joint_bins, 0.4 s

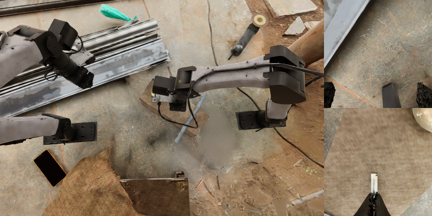R joints 75 121 83 -52 -1 -6, 95 -41 133, -2 -1 -100, 99 -16 -2, 4. L joints -19 77 52 -64 1 14, 197 340 217, -1 -2 -100, -56 -83 2, 83. Camera -88 65 828, 24 -6 -97, -8 -100 4

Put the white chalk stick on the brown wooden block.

128 127 128 128 128 128 0 128 128 128 128 128 128 230
